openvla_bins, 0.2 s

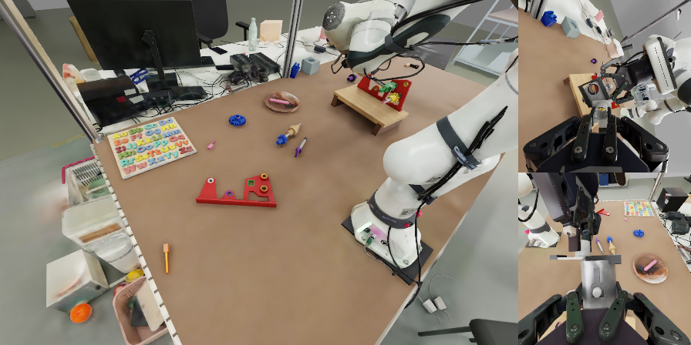R 450 -482 948, -50 81 31, -66 -59 46, 65. L 423 -459 865, 62 -9 78, 65 -50 -58, 27. Camera 669, 7 -65 -76

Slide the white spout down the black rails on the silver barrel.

128 128 128 128 128 128 71 128 128 128 128 128 128 1
